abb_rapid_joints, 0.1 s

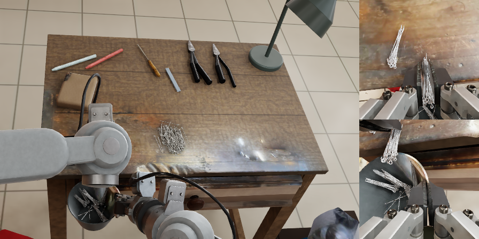R joints 6 59 -57 98 110 -16 40, 574 104 -23, 55 49 -67, 42 -86 -29, 5. L joints -29 -54 70 -94 -145 8 -73, 620 161 13, 49 14 -86, 29 -96 1, 9. Camera 2 -1 874, 69 2 -73, 19 -97 16
T_ROB_R: MoveAbsJ [6.0,59.4,-57.2,98.5,109.7,-16.0,39.7], vmax, fine, tool0;
T_ROB_R: g_MoveTo 4.7;
T_ROB_L: MoveAbsJ [-29.3,-54.0,69.7,-94.5,-144.7,7.6,-72.5], vmax, fine, tool0;
T_ROB_L: g_MoveTo 9.0;

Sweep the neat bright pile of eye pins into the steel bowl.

T_ROB_R: g_MoveTo 0.0;
T_ROB_L: MoveAbsJ [-30.2,-53.6,70.8,-96.5,-145.8,6.5,-72.9], vmax, fine, tool0;
T_ROB_L: g_MoveTo 5.8;
